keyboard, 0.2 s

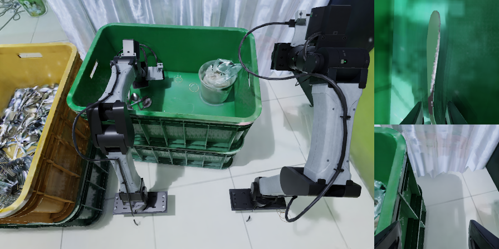R 273 419 458, 4 62 78, 100 0 -5, 59. L -204 682 611, 3 85 52, 14 51 -85, 21. Camera 941, -2 87 48, 100 2 0

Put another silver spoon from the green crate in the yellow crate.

L> f2 x5
